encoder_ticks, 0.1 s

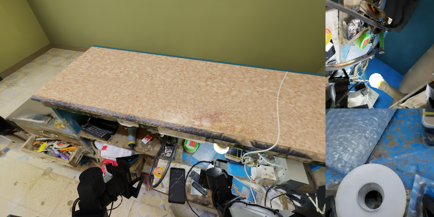R joints 5 88 18 23 25 23, 309 -276 0, 65 -37 -66, -48 -88 2, 88. L joints -11 81 43 10 40 -97, 359 52 165, 53 -76 -38, 57 -1 82, 92. Camera 128 22 733, 65 -18 -74, -27 -96 0
2106,3045,2248,2312,2338,2309,88,1926,2974,2533,2156,2505,939,92

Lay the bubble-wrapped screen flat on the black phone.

2108,3017,2250,2317,2341,2308,98,1926,2974,2533,2156,2505,939,92
